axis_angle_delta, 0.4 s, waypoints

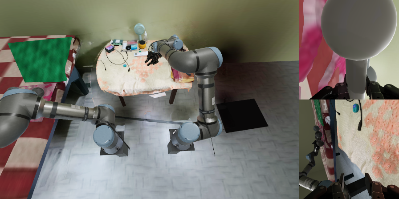R 631 -26 616, -41 79 -45, 6 -46 -88, 44. L 298 926 580, 92 -26 -30, 31 -1 95, 32. Camera -199 -15 1469, 48 -2 -88, -5 -100 -1

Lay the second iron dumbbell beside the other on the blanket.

right position: 0.0 0.0 0.1; rotation: 0.80 -0.14 0.59 0.2; gripper: 4.4
left position: -0.2 0.1 0.0; rotation: 0.29 0.90 0.33 1.3; gripper: 0.0
